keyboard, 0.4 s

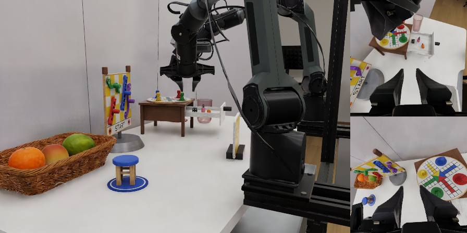R -13 60 1134, -65 76 -2, 36 33 87, 40. L 40 91 1028, 5 74 67, 100 -2 -6, 29. Camera 282, 0 18 98, 100 0 0

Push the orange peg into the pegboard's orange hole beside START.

R> a14 r9 s3 i2 q7 j4 L> d21 f22 w37 e4 j1 x1
